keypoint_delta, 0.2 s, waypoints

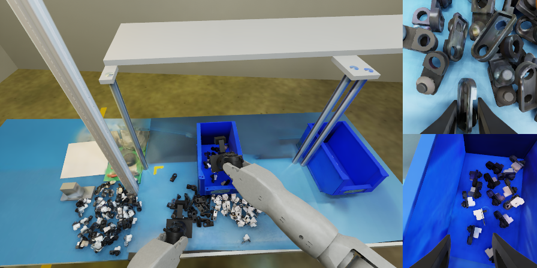R 69 734 493, -21 77 60, 97 8 23, 42. L -85 895 283, 1 86 52, 100 1 -4, 21. Base. Camera 909, 0 75 66, 100 0 0

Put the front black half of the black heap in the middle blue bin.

R503488477498495509507496507 L501500500492499500511500500
